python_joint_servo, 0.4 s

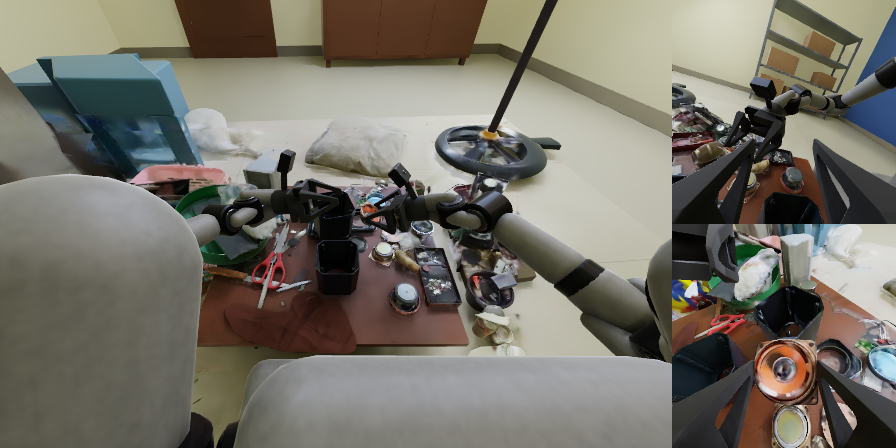R joints -13 45 -25 -117 33 30 -35, 535 -37 139, 35 82 -46, 88 -45 -12, 64. L joints -30 49 -44 -89 70 -5 -77, 493 62 224, -7 -98 18, -94 13 33, 60. Torso joints 21. Base. Camera 66 62 578, 70 0 -72, 0 -100 1
right.servo_j([-0.229, 0.784, -0.430, -2.045, 0.569, 0.521, -0.605])
right.gripper.move(0.064)
left.servo_j([-0.522, 0.861, -0.770, -1.545, 1.220, -0.093, -1.339])
left.gripper.move(0.060)
torso.move(0.021)
base.move(0.000, 0.000, 0.000)

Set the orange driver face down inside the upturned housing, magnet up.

right.servo_j([-0.098, 0.800, -0.342, -2.053, 0.635, 0.245, -0.743])
right.gripper.move(0.045)
left.servo_j([-0.525, 0.861, -0.770, -1.540, 1.220, -0.093, -1.339])
